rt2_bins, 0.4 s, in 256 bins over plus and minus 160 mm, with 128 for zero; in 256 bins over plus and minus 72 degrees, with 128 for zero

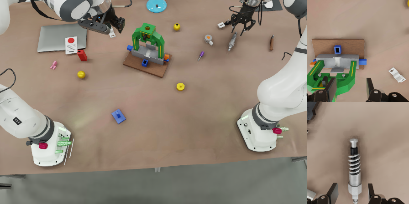R 554 -538 79, -27 14 -95, -48 -88 0, 50. L 369 150 352, 23 -12 -97, 43 90 -2, 50. Camera -315 14 1057, 41 -2 -91, -6 -100 -1

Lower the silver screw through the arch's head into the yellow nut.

0 124 130 116 128 128 128 110 128 128 128 128 128 128 110
